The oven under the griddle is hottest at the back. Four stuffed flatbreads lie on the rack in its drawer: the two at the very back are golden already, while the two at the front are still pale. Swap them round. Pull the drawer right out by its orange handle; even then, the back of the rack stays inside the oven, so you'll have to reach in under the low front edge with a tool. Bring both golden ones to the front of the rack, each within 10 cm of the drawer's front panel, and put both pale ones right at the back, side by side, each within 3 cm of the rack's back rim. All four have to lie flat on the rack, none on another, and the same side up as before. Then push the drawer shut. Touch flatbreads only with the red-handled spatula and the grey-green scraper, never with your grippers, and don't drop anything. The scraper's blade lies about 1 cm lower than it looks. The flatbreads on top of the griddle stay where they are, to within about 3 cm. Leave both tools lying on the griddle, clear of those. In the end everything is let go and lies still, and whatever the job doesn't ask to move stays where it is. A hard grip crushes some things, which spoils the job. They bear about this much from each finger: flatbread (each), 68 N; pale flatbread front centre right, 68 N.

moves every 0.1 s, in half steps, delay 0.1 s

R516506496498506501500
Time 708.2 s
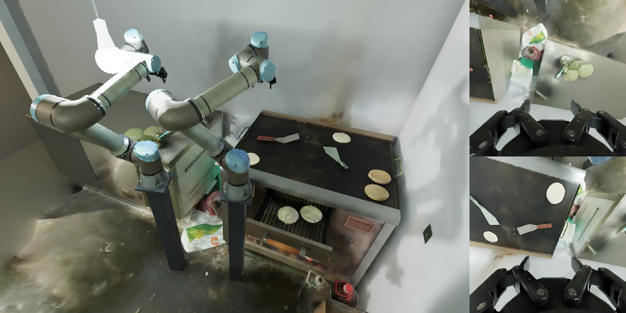C538 R535637572513587548402504520088 L389640599508588547401500517087

R560524489495520504500
R625552469489542510500
R684582439485564516500
R723606400480582522500
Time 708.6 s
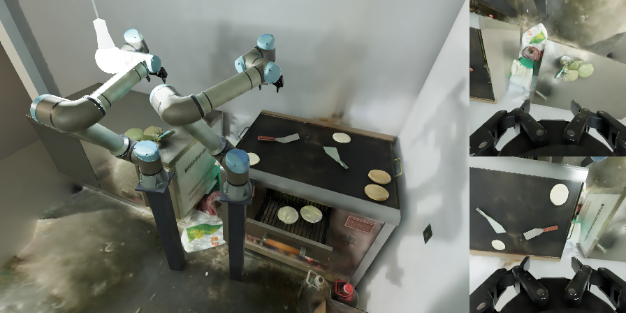C538 R550643569517589541407501536088 L389640599508588547401500517087

R740626353479594525500
R655586393485562516500
R643594361485568516500
R648614315483582519500
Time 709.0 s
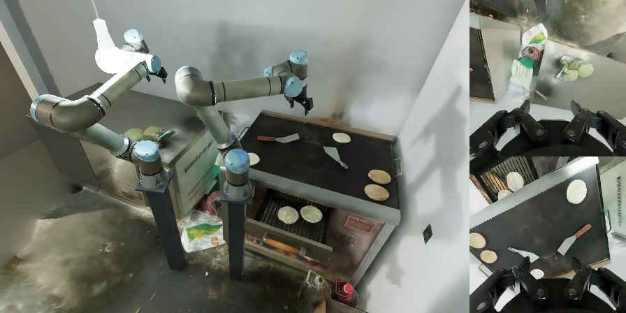C538 R585661549520595522433497574088 L389640599508588547401500517087

R627600333487572517500
R595600321487568517500
R577612289486576520500
R566600312487568517500
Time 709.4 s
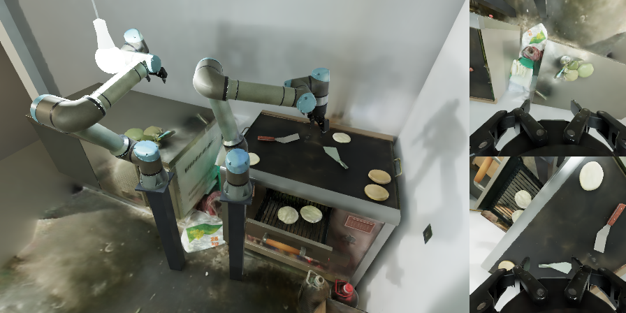C538 R607681515515599504476500597088 L389640599508588547401500517087

R533590326488562515500
R514592321488562515500
R503614280486576520500
R487584336489556517500
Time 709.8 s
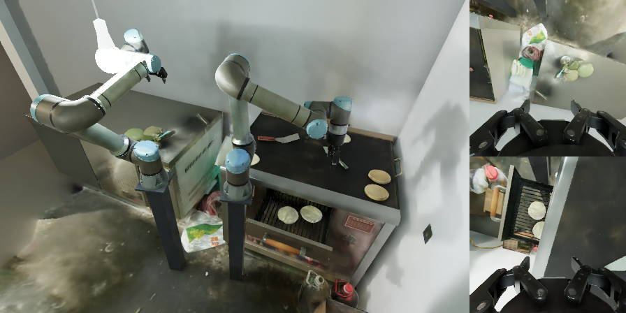C538 R614700479503600491520508598088 L389640599508588547401500517087

R487552398493534511500
R493524456498514505500
R497508491
hold
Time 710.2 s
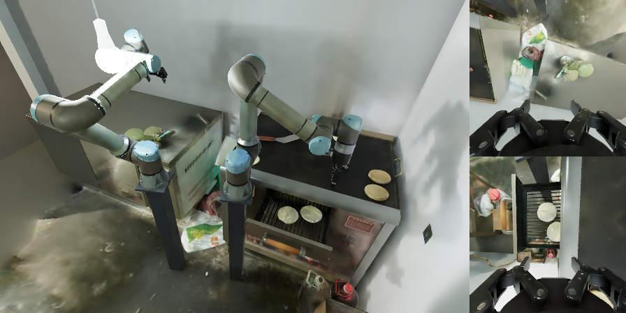C538 R613709461494599487539514591088 L389640599508588547401500517087

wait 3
R498504494
R490514474503500501500
R478532446508500504500
R462550420513500506500
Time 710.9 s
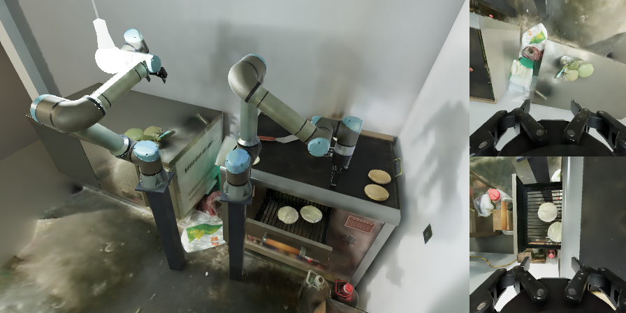C538 R611710458494599488539513591088 L389640599508588547401500517087

R447562402517500507500
R433572390521500505500
R417578383525502504500
R403582384528502501500
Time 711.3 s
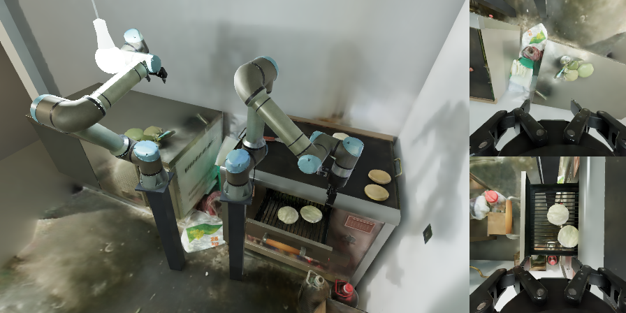C538 R601722441490600500539504592088 L389640599508588547401500517087

R390582391528502496500
R384582404526502490500
R380578416525502487500
R383570430522502484500
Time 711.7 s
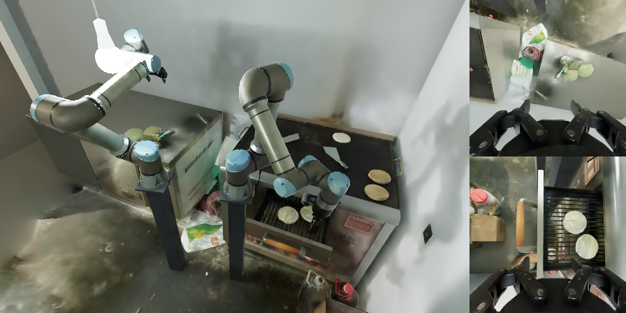C538 R581737421494598517539487591088 L389640599508588547401500517087

R388564445518504481500
R398556458516504479500
R413546470512504481500
R429536479509504484500
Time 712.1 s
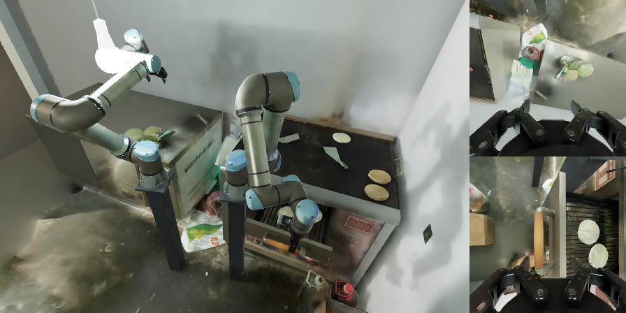C538 R562748411506596528539472588088 L389640599508588547401500517087

R447526487506504487500
R468516493503502490500
R486508497
hold
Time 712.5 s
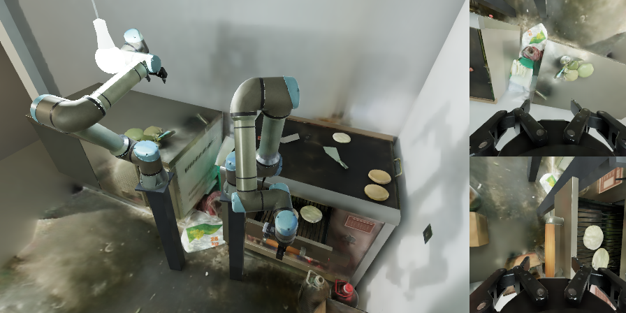C538 R553752409514594531538466586088 L389640599508588547401500517087

hold
hold
hold
R501512504500500500463
R502522506500500500463
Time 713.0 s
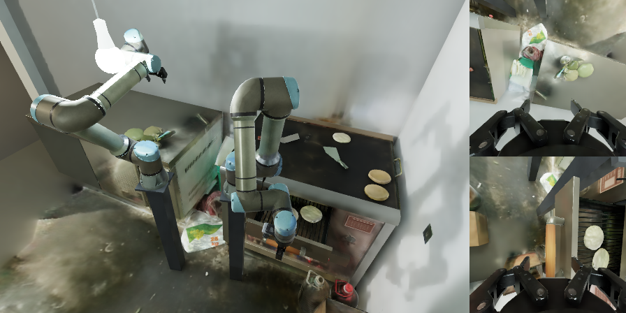C538 R552753409514594531538466586087 L389640599508588547401500517087

R503530509500502500464
R503522508500502500480
R503524508500500500486
R504526505500500500492
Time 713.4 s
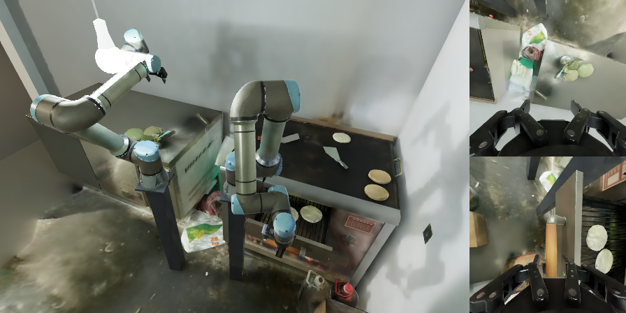C538 R553757410514594531539466586050 L389640599508588547401500517087

R505532507500500500492
R505532509
R503520508
R500510500
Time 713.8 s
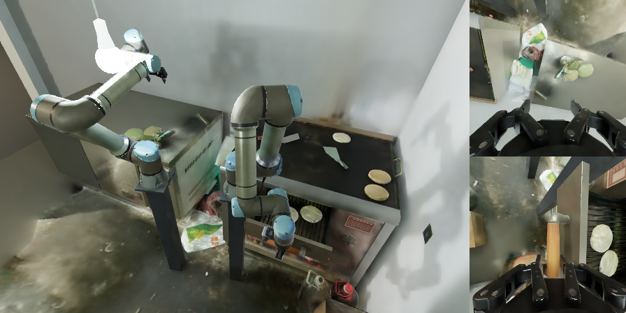C538 R553763411514594531539466586042 L389640599508588547401500517087

R497502492
R496504489
R496504489
R492502479
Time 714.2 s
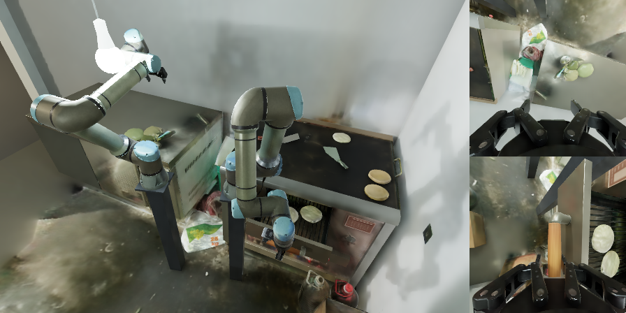C538 R553764411514594531538466586043 L389640599508588547401500517087

R488500472
R485500465
R486500467
R486500467
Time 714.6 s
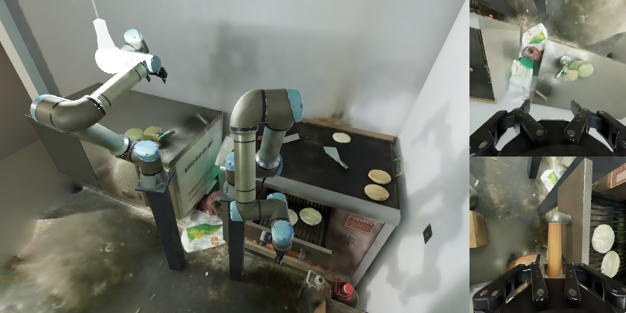C538 R551764407514594531538466586043 L389640599508588547401500517087

R486498467
R485498465
R488500472
R488500472
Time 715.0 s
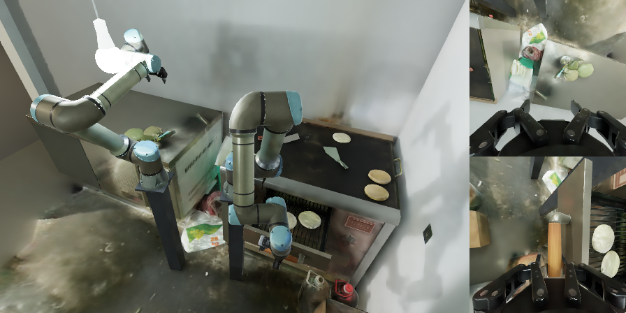C538 R549764401514594531538466586043 L389640599508588547401500517087

R488500472
R485498465
R486500467
R485500465
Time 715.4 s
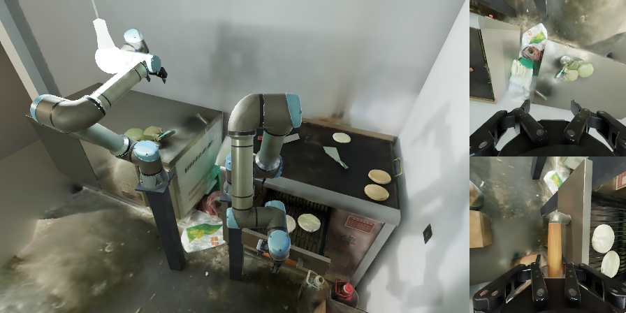C538 R547764397514594531538466586043 L389640599508588547401500517087

R486500467
R486498467
R489498474
R488500472
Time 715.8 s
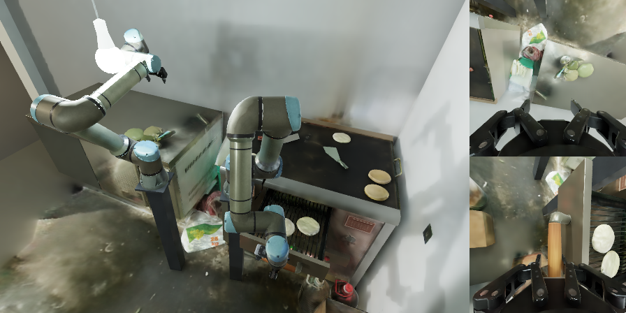C538 R544764391514594531538466586043 L389640599508588547401500517087

R487500471
R485500465
R486498467
R486500467
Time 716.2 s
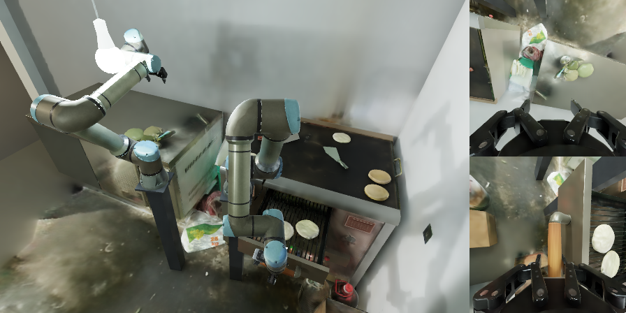C538 R543764387514594531538466586043 L389640599508588547401500517087

R485500465
R485500465
R489498474
R489498474
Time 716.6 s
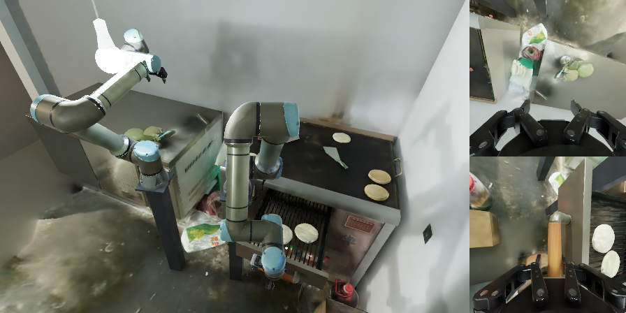C538 R540764381514594531538466586043 L389640599508588547401500517087

R488500472
R483500464
R484500468
R484500468
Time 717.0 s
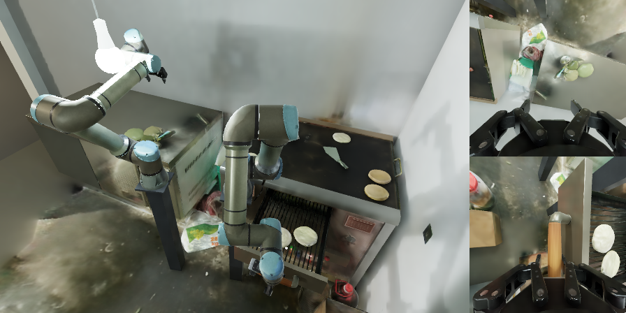C538 R538764376514594531538466586043 L389640599508588547401500517087

R486500467
R485500465
R489498474
R489498474
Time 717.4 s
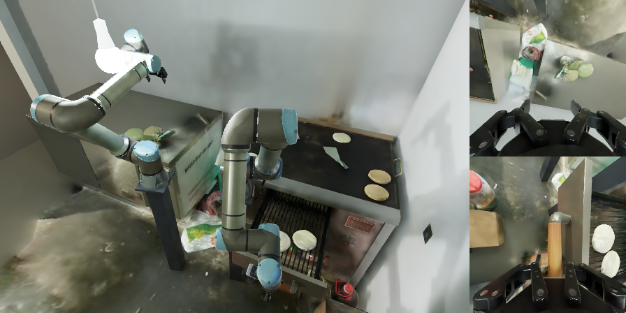C538 R535764371514594531538466586043 L389640599508588547401500517087

R488498472
R485500465
R485500465
R486500467
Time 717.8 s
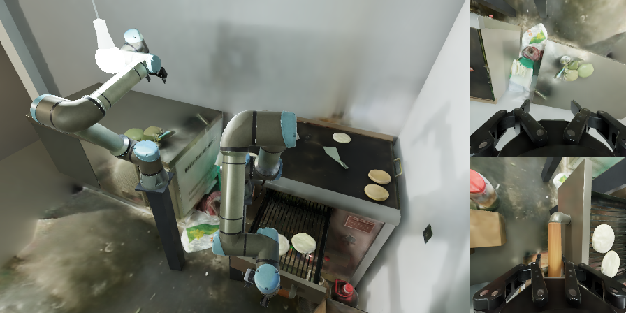C538 R533764366514594531538466586043 L389640599508588547401500517087

R484500468
R484500468
R488500472
R491500480
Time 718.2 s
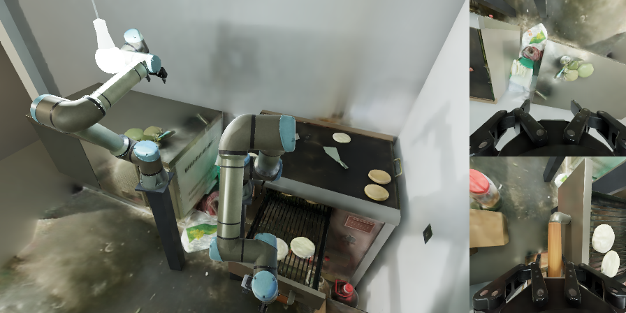C538 R531764361514594531538466586043 L389640599508588547401500517087

R493500488
R493500488
R493500488
R495492493
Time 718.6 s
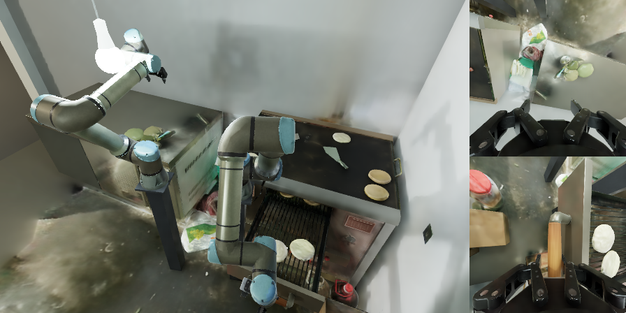C538 R530764358514594531538466586043 L389640599508588547401500517087

R497484497
R498474494
R497468491
R495464487
